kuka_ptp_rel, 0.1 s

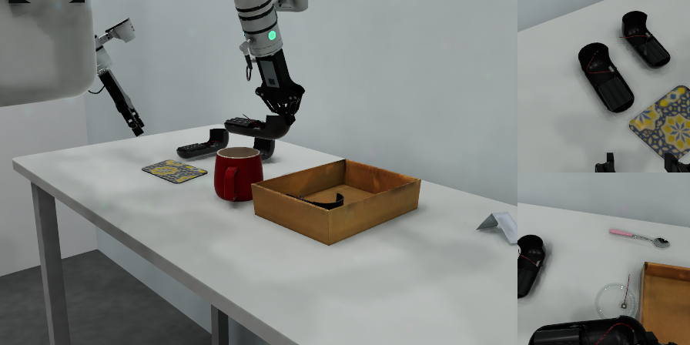R joints 73 82 -155 -93 56 61 81, 424 -96 153, 42 7 -90, 17 -99 0, 5. L joints -14 -65 129 90 -74 -36 13, 360 310 84, 39 -26 -88, -55 -83 0, 62. Camera -302 -812 362, 65 71 -29, 74 -68 0

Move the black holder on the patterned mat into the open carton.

R: PTP_REL {A1 -1.41, A2 -1.80, A3 -0.05, A4 -0.67, A5 0.05, A6 -0.16, A7 0.23}
R: GRIP(0.0)
L: PTP_REL {A1 -0.97, A2 -1.48, A3 -0.02, A4 0.96, A5 4.43, A6 -1.34, A7 -5.51}
L: GRIP(62.0)
